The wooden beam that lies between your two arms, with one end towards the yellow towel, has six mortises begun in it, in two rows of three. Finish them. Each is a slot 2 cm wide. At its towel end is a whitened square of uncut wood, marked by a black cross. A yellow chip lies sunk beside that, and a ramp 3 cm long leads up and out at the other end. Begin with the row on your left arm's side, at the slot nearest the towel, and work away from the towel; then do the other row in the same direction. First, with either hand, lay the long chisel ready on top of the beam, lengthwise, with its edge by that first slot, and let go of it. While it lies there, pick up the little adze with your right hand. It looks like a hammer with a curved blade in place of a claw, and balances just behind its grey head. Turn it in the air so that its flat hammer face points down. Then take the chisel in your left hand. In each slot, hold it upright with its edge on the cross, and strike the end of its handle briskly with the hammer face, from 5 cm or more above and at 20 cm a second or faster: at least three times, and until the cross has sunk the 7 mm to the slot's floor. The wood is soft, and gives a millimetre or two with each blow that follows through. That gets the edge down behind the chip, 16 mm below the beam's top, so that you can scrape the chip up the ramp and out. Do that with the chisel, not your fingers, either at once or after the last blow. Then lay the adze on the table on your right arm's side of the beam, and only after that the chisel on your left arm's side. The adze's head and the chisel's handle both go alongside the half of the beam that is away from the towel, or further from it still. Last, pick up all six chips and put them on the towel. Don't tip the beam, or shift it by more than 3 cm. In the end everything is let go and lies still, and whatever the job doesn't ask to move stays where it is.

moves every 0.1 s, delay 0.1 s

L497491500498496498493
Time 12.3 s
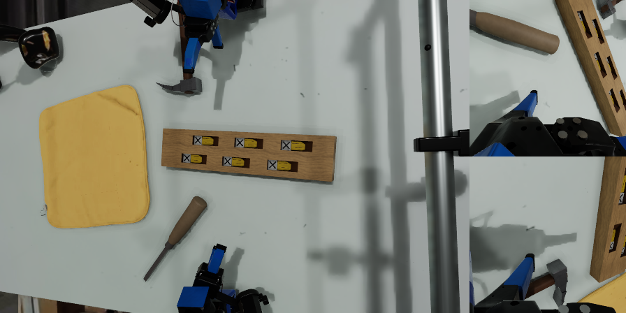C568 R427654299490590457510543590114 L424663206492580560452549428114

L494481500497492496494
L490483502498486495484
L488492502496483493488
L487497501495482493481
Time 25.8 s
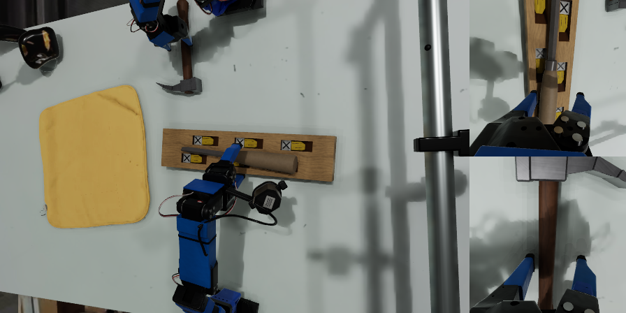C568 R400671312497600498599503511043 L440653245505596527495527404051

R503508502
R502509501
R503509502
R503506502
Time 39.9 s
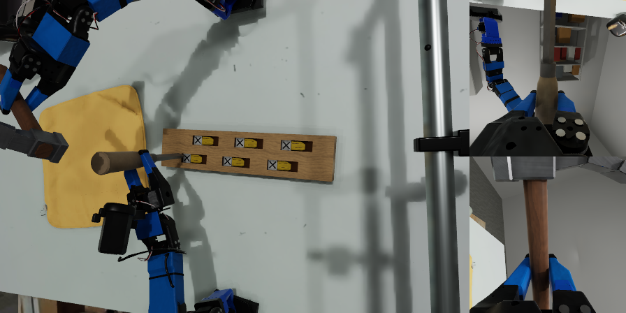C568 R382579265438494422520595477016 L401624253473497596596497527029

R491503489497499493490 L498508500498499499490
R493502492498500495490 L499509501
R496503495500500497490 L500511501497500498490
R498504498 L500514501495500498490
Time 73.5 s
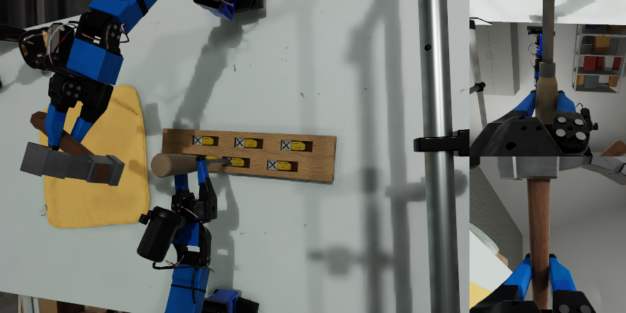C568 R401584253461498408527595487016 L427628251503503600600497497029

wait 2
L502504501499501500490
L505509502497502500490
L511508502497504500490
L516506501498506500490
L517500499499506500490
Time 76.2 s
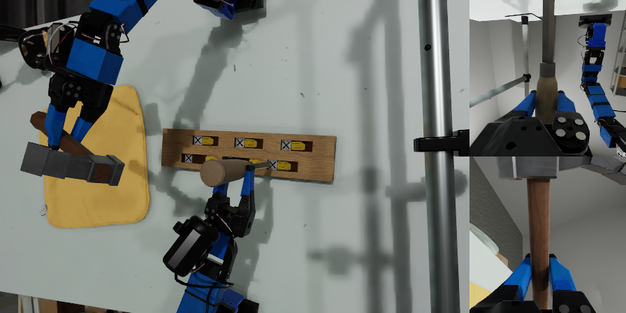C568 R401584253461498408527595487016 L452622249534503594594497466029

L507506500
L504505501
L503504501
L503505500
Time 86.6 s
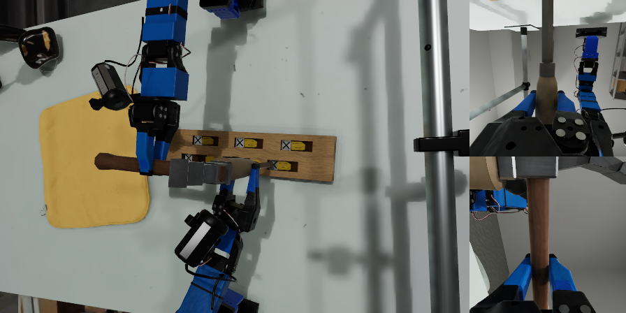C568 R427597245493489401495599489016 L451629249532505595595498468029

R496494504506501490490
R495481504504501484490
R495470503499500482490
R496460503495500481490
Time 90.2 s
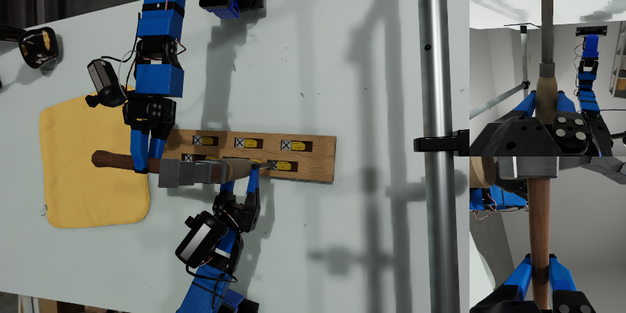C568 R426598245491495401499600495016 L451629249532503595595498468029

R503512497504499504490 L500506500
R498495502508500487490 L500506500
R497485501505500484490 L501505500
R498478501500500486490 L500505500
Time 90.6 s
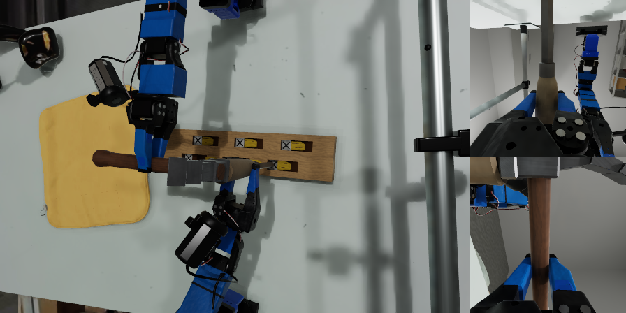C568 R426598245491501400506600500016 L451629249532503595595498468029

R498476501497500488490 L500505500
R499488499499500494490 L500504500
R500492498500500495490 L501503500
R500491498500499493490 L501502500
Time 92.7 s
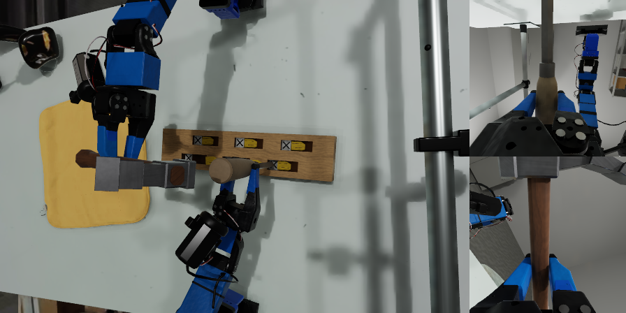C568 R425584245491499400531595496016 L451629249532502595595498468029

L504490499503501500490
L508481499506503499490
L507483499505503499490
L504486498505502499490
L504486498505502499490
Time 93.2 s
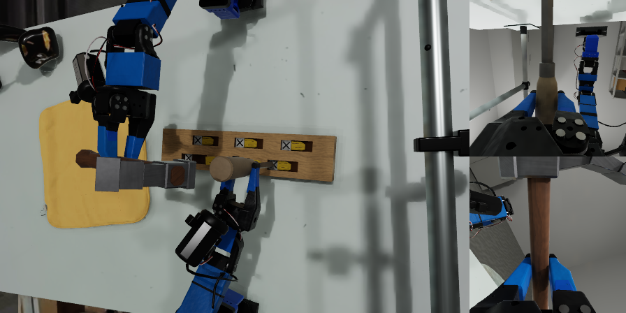C568 R425584245491499400531595496016 L451629249532504595595498468029

L504486498505502499490
L504486498506502499490
L504485498506502498490
L503488498504501498490
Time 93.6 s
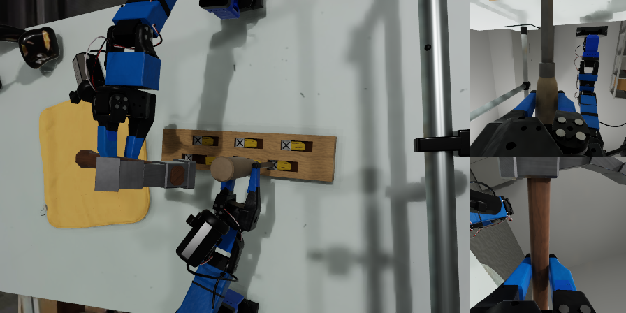C568 R425584245491499400531595496016 L451629249532504595595499468029

L503490498504501499490
L502492499504501499490
L501494500
L501495500
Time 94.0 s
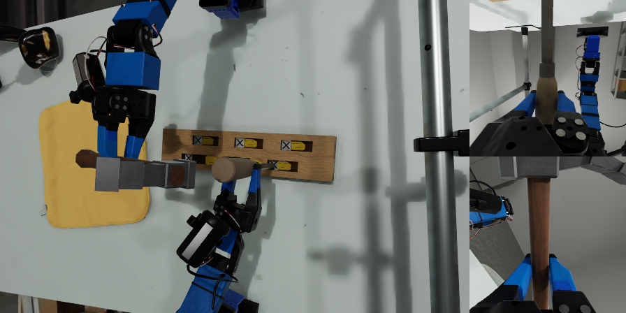C568 R425584245491499400531595496016 L452629249533505594594499467029

L501495500
L499496500
L499496500
L499497500
L499497500
L499497500
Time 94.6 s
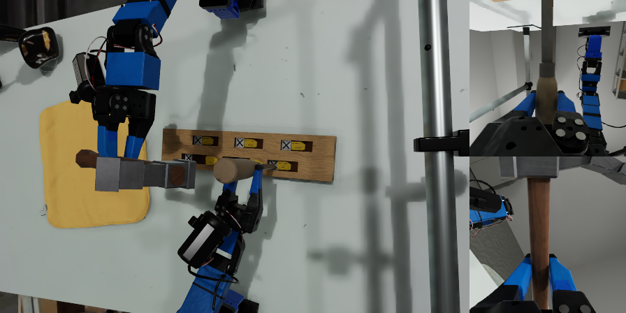C568 R425584245491499400531595496016 L452629249534504594594499466029

hold
hold
hold
R492500512500503503490 L502503501499501500490
R484499525500507505490 L505508502
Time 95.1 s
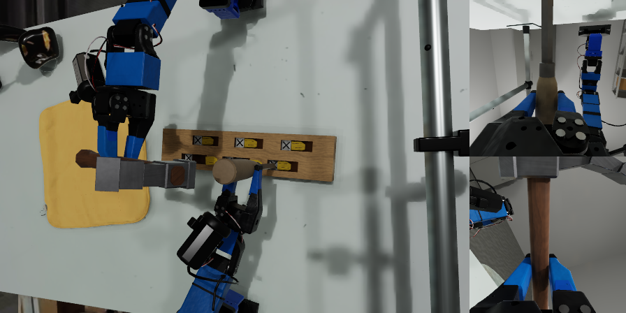C568 R424585247490501401531595498016 L452629249534503594594499466029

R480496532499510507490 L510507500499503500490
R480495533499510507490 L515505497499505500490
R480498531501511507490 L516498495502506499490
R480499531501512507490 L514494495503505499490
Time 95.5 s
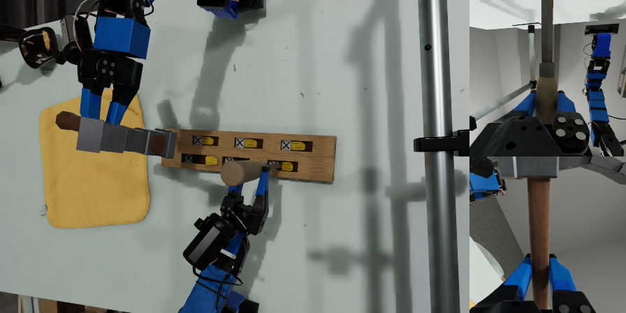C568 R416583260476499403521597493016 L457629248539501592592499461029

R480499531501513507490 L513493494503505499490
R480499531502514507490 L513492493504505499490
R480500531503515507490 L513492494504505498490
R480500531503516506490 L511494494503504498490
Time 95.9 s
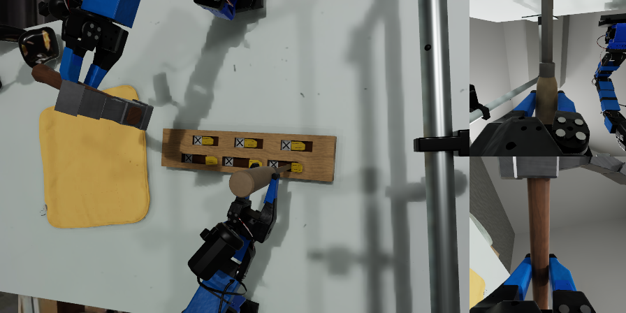C568 R408581273458497409511599492016 L461626245544495590590499456029

R480500531503517506490 L506492494502503499490
R480500531504518506490 L502489494502502499490
R480500531504519505490 L487494502499495501490
R481500530504519505490 L475501510496490502490
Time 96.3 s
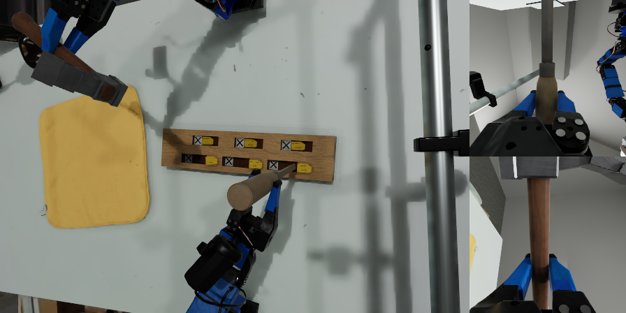C568 R399581286437497422502600495016 L462621244545491589589499454029

R489501517503511504490 L467502513496487501490
R496501505502504502490 L468499512498488501490
R499502500 L470498512498488501490
L468499513497488500490
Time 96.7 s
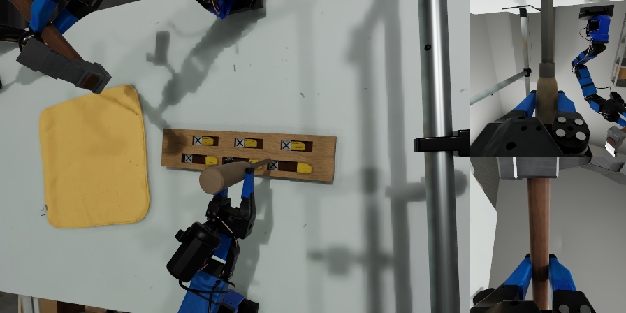C568 R397580290430497428499600497016 L450621248531494595595499469029

L468500513496488500490
R499502500 L469504513495488501490
L469503513496489501490
L468503513496489500490
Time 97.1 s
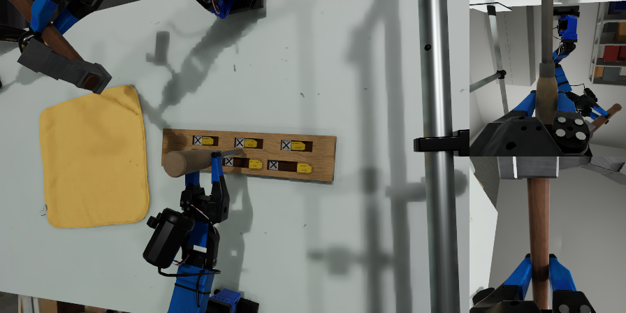C568 R397581290430497429498600498016 L435620254512497599599499488029

L468503512495489500490
L468502512495489500490
L481502508497494500490
L484504506498495500490
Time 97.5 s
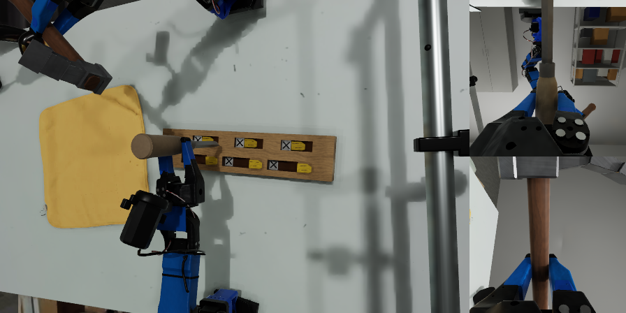C568 R396581290430497429498600498016 L423619259498500600600499502029

L481506507497494500490
L478506506497493500490
L487504503497496500490
L491506502498497499490
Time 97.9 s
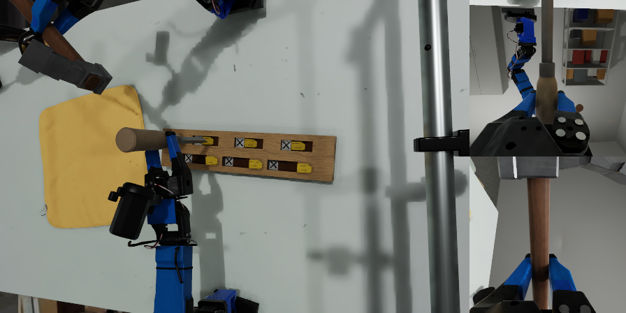C568 R396581290430497429498600498016 L417620261492501600600499508029

L490508502498497499490
L488508502498496500490
L490505502499497500490
L491505502499497500490
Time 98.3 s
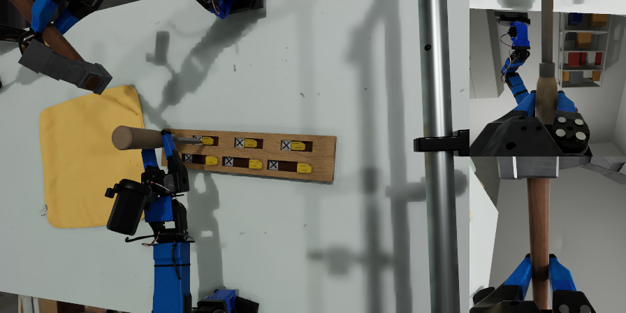C568 R396581290430497429498600498016 L414622261489503599599499511029

L491504501
L491504501500497500490
L492504501
L495503501
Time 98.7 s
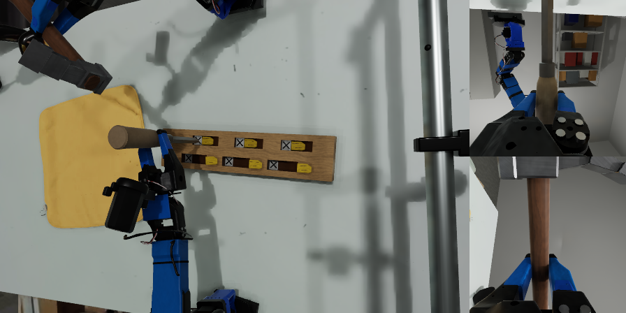C568 R396581290430497429498600498016 L411623261486502599599499514029

L497502501
L498503501
L498502501
L498502501
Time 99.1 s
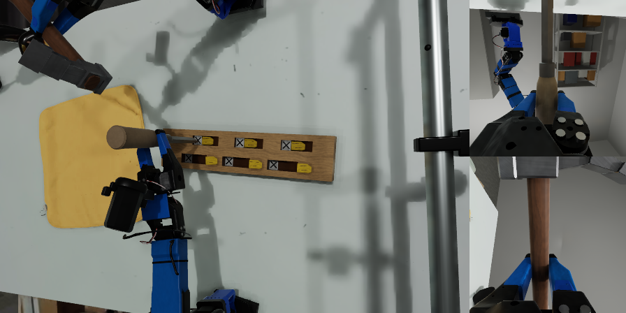C568 R396581290430497429498600498016 L411623261485502599599499515029

L498503501
L498502500
hold
hold
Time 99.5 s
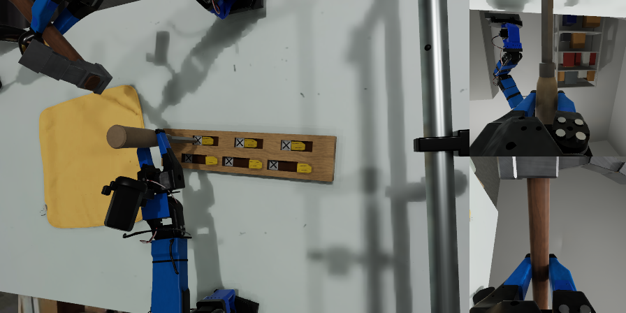C568 R396581290430497429498600498016 L410623262485503599599499515029

hold
R494499488495497494490 L498506501
R489497475491494489490 L497510502499499500490
R487497470490493487490 L496509501
R489499472491494488490 L495506500500499500490
R493496481493496493490 L496504500
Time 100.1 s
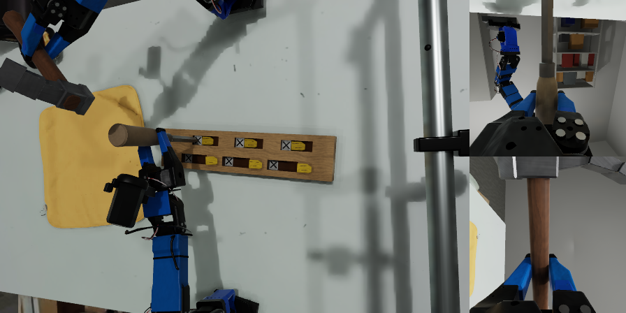C568 R391581281433499425514598486016 L408626262483502599599499517029

R494497484495497494490 L499506500498500500490
R495496486494497494490 L500507500
R496497487495497495490 L500506500
R497497489496498496490 L501506500498500500490
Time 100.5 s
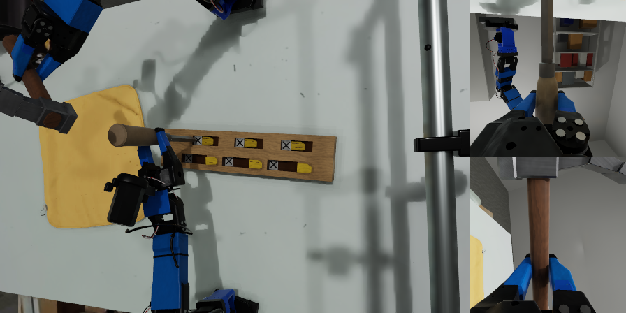C568 R388580276435500424522596481016 L408627262482503598598499518029

R498497491496498496490 L500505499
R499497492496498497490 L501504499
R500498494497498498490 L501504499
R501499496 L501508500497500499490
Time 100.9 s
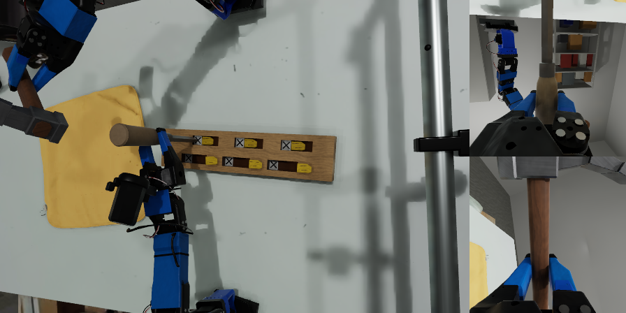C568 R386580273436500423526594478016 L408627262482503598598499518029

R502498498 L500511500496500499490
R502498498 L500512500495500499490
R502498498 L500511500496500499490
R502498498 L501510500496500499490
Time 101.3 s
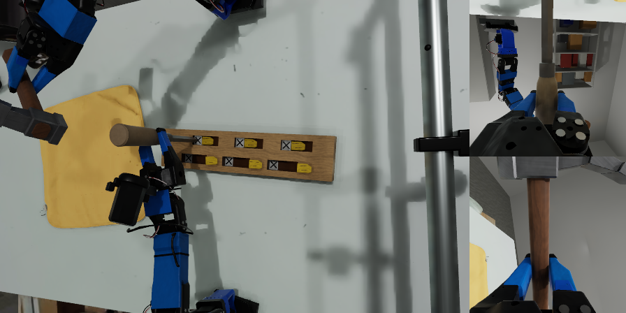C568 R386580273436499423526594478016 L408627262482503598598499518029

R501498499 L501510500496500499490
L500511500496500500490
L500511500496500500490
L500508499497500499490
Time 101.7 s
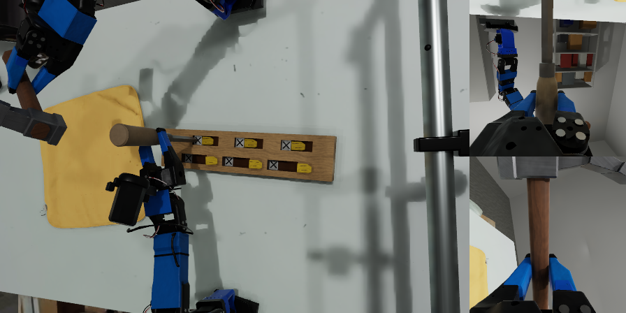C568 R387579273437499423527593476016 L408627262482503598598499518029

L500505500
L500505500
L501505500
L500503500
L500503500
L501503500
L500503500
L500503500
L500502500
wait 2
R500516499506500506490
R500531500511501512490
R500525501509501508490
R500523500508501509490
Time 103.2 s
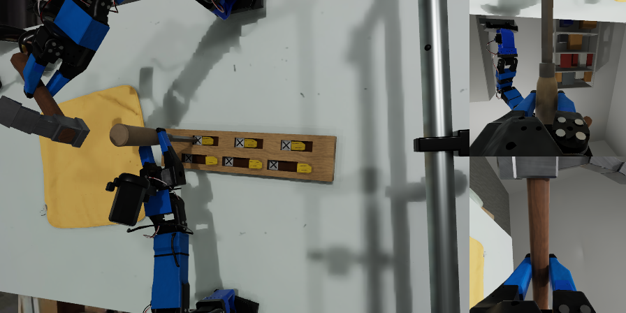C568 R386589272437502423519597488016 L408627262482503598598499518029

R503526500509500516490
R501537495513500515490
R500537492514500515490
R501506500502500503490
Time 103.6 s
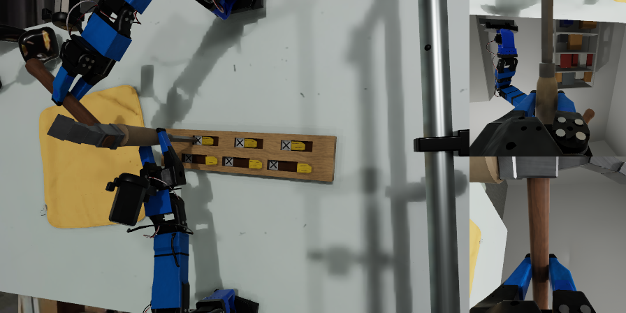C568 R388595271438491422491599496016 L408628262482503598598499518029

R499491506497501487490
R498479505494500483490 L500498500
R497465505488501486490
R498463504486500487490 L500498500
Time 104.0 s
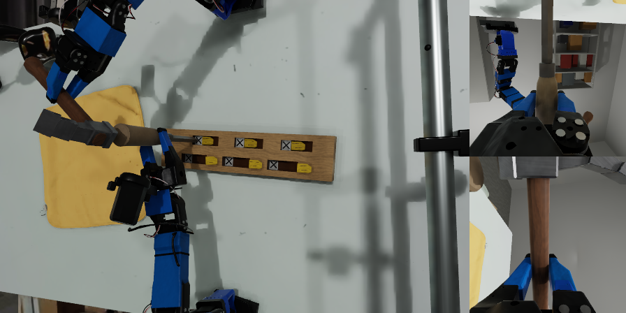C568 R388592272438500422511599492016 L408628262483503598598499518029

R498467501488500486490
R499496500499500499490
R499524501508501512490
R499541499514502514490
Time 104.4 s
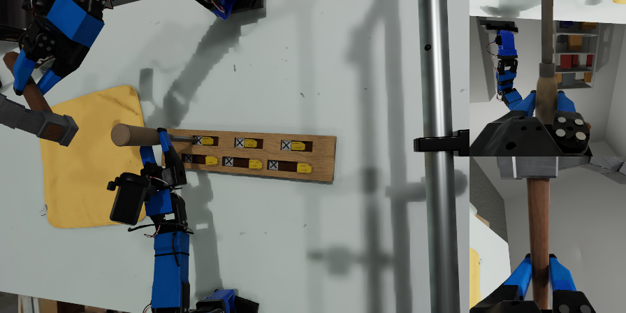C568 R387586272438498422516597484016 L408628262483503598598499518029

R501539498514501514490
R502533497512500515490
R500534494512500515490
R499508501502501502490
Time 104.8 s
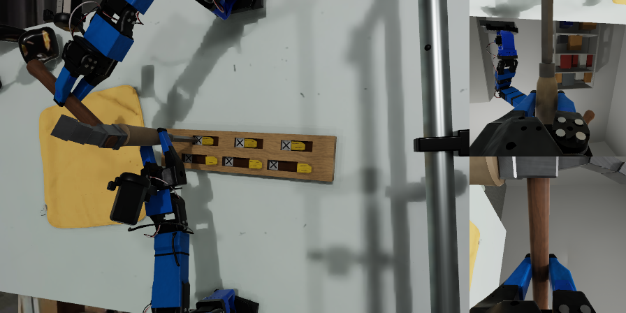C568 R388596271438489422489599495016 L408628262482504598598499518029

R498492506497501486490
R497479506493501483490
R497467505488501486490
R499463504487500486490
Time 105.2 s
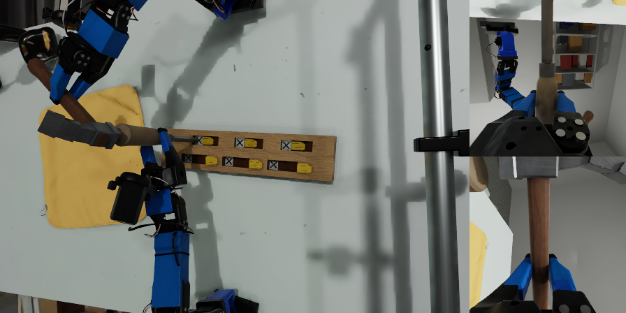C568 R388591272438499422513598488016 L408629262482504598598499518029

R498467501488500485490
R499495501498501499490
R499524501509502513490
R499541499515502514490
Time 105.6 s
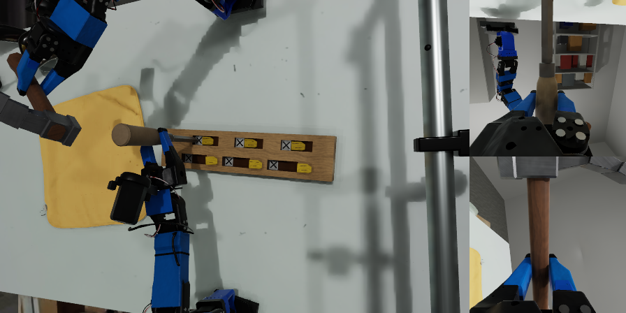C568 R388588272438498422516597484016 L408629262482504598598499518029

R500539498514501514490
R501532497511500516490
R500534494512500515490
R499510500504501502490
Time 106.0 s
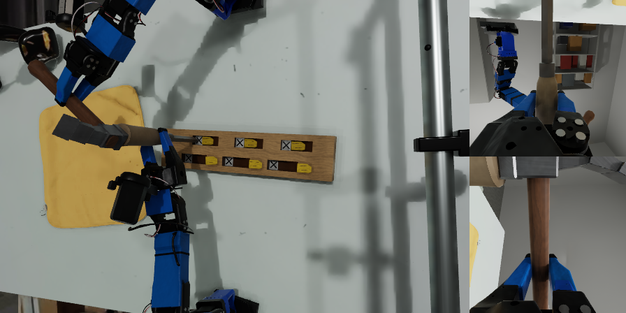C568 R389596271439488422489599494016 L408629262482504598598499518029

R498494506498501486490
R497481506493501482490
R497470505489501485490
R499462504486500487490
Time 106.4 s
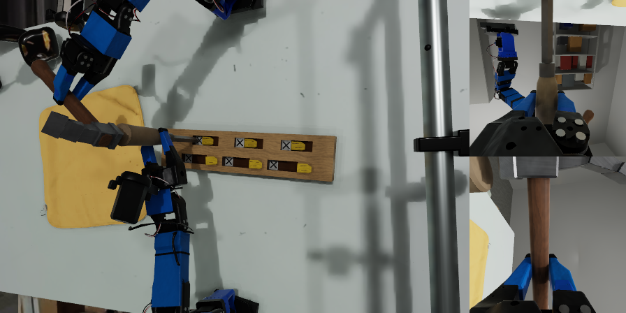C568 R388592272438499422514598488016 L408629262482505598598499518029

R498466502488500486490
R498481501494500492490
R499494501
R498504500
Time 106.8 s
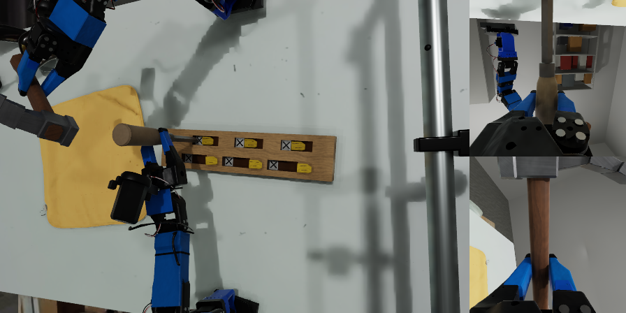C568 R388583272438498422525594477016 L408629262482505598598499518029

R498502501
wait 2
R499515501505501507490
R499529502511502513490
R500535501514502515490
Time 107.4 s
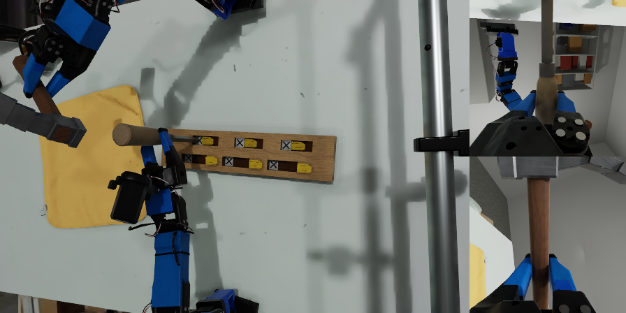C568 R387587272437498422520596482016 L408629262482505598598499518029

R501534500512501516490
R502533495511500516490
R501534492513499516490
R500511498505500503490
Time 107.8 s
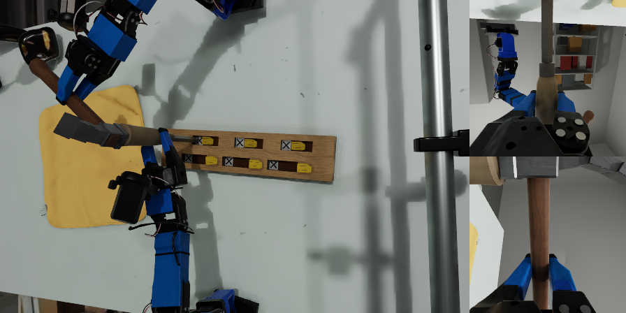C568 R389596271438487422488599493016 L408629262482505598598499518029

R498494505500501487490
R498482505495500483490
R498471504490500486490
R498462504486500487490
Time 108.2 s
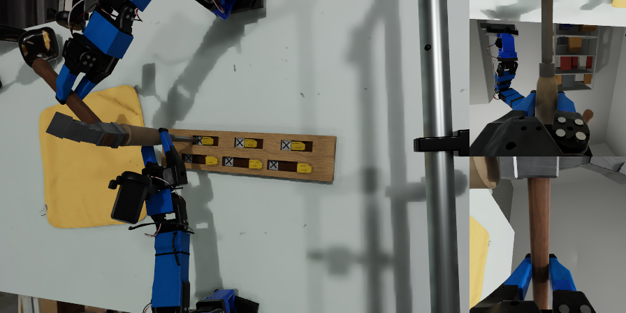C568 R388594272437501422512599491016 L408629262482505598598499518029

R499464501487500486490
R499494500498500500490
R500522500508501513490
R501538498514501514490
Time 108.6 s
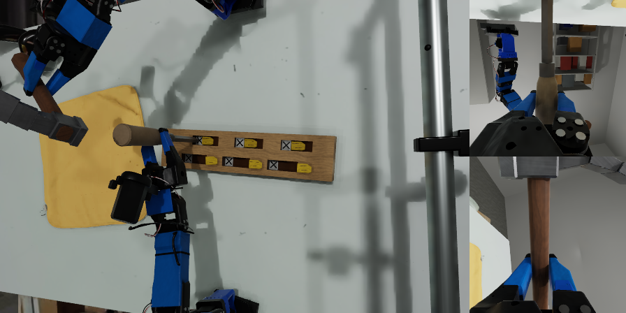C568 R387590272437499422515598486016 L408629262482505598598499518029

R501537498513501515490
R502531496511500517490
R501533492513499516490
R499513498506500500490
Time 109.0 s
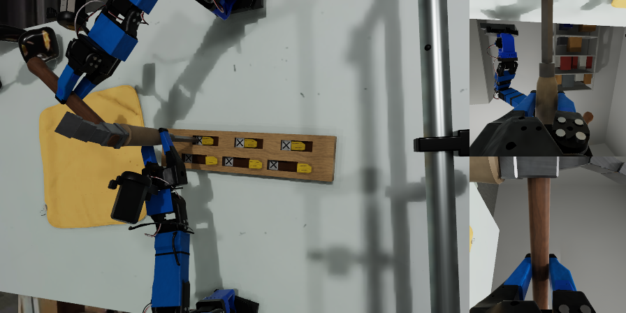C568 R389596272438485423484599493016 L408629262482505598598499518029

R498497504500500484490
R498483504495500482490
R498471503490500485490
R499460503486500487490
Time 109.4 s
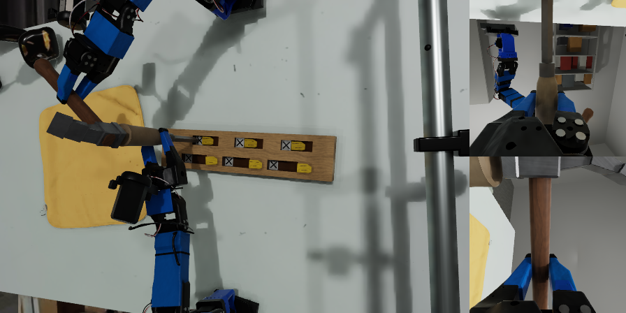C568 R388594272437501422512599491016 L408629262482505598598499518029

R499461502486500487490
R499478501492500493490
R500493500
R499502499
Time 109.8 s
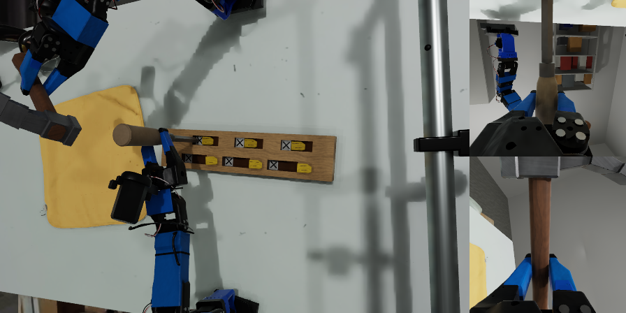C568 R387584273437498422523595479016 L408629262482505598598499518029

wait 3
L505494500502502501490
L510489501505503502490
L507490500505502501490
L506494500503502501490
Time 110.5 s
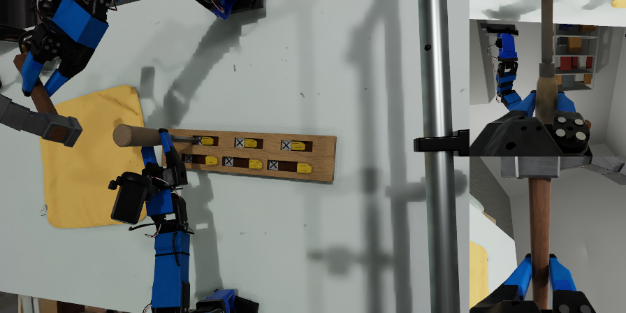C568 R387584272437499422524595479016 L408629262482505598598499518029

L506493501503502501490
L506494501502502501490
L506494501502502501490
L506493501503502501490
L503494501
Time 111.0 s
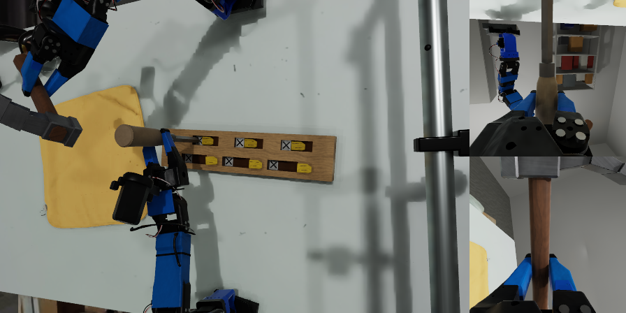C568 R387584272437499422524595479016 L410629262484505599599500516029

L499495500
L499495500
L499496500
L500496500
L500497500
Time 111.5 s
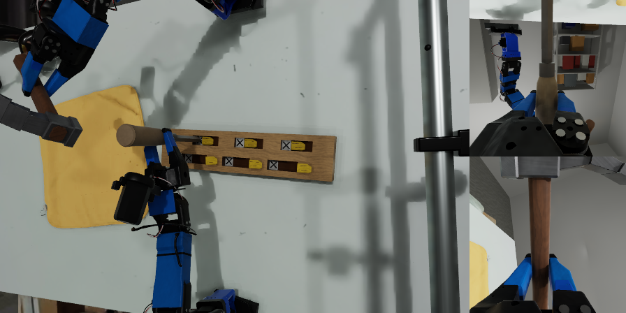C568 R387585272437499422524595479016 L410629262484504599599500516029

hold
L500498500
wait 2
L502501500499501500490
L504502500497501499490
L509502501496503499490
L513502501496504499490
L515499501498505499490
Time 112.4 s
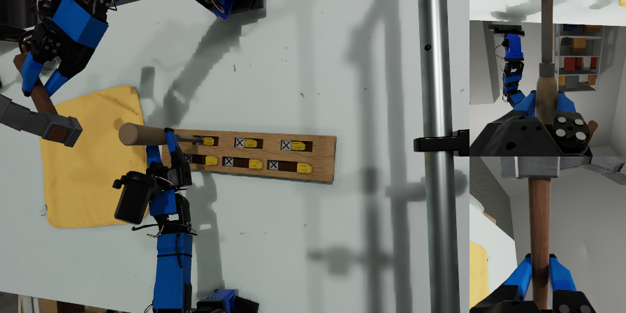C568 R387585272437499422524595479016 L412629263487506599599500513029

L514496500499504500490
L515495499498504500490
L515495498498504499490
L513496498499504500490
